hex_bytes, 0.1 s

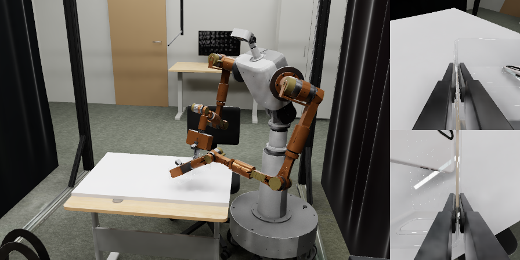R 2 846 1844, -21 95 -23, -74 0 67, 2. L -112 841 1651, -63 54 56, 67 0 74, 2. Camera 902, 0 34 94, 100 0 0

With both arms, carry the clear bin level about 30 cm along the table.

84581D7768008057F9FFF89A7E67CA807808806FFF
